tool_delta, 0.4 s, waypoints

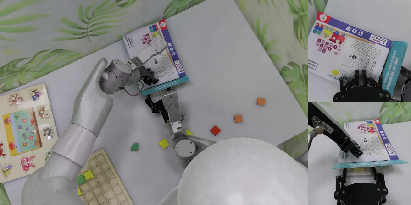R 18 1097 322, -30 41 86, 94 0 33, 65. L -16 1073 389, 37 85 37, 70 1 -71, 9. Camera 1124, 0 97 26, 100 0 0

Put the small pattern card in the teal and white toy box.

R503500512501501500497 L489503505499497499501
